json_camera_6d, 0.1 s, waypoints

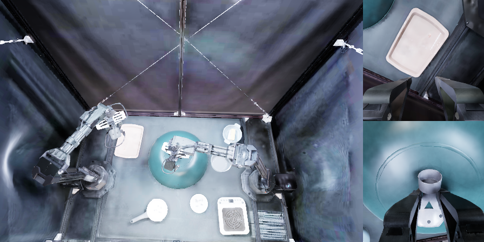R -25 193 1153, 0 45 89, -94 -30 15, 18. L -359 33 1121, -2 42 91, -89 41 -21, 36. Camera 1236, 2 -44 -90
{"right": {"position": [-0.025, 0.193, 1.153], "rotation": [-0.339, 0.841, -0.422, -0.941, -0.304, 0.151], "gripper": 0.018}, "left": {"position": [-0.359, 0.033, 1.121], "rotation": [0.460, 0.809, -0.366, -0.888, 0.410, -0.211], "gripper": 0.036}}

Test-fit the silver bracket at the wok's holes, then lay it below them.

{"right": {"position": [-0.024, 0.175, 1.118], "rotation": [-0.357, 0.837, -0.415, -0.934, -0.322, 0.155], "gripper": 0.000}, "left": {"position": [-0.359, 0.033, 1.122], "rotation": [0.468, 0.805, -0.364, -0.883, 0.417, -0.213], "gripper": 0.036}}
